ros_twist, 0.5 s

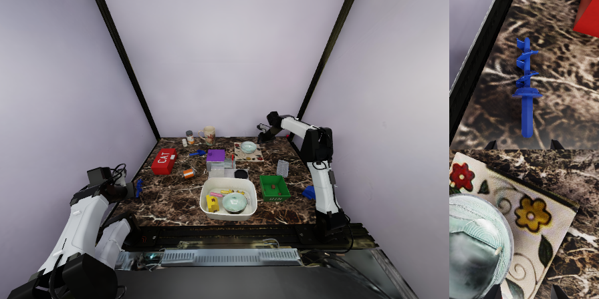R 537 -249 100, 34 31 -89, 39 -90 -17, 40. L 173 479 81, 55 20 -81, 33 -94 -1, 42. Camera -170 14 643, 76 -1 -65, -1 -100 0

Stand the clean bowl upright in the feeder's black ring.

right_twist: {linear: {x: 0.004, y: 0.004, z: -0.006}, angular: {x: 0.01, y: -0.02, z: 0.04}}
right_gripper: {position: 0.040}
left_twist: {linear: {x: 0.000, y: 0.000, z: 0.000}, angular: {x: 0.00, y: 0.00, z: 0.00}}
left_gripper: {position: 0.042}
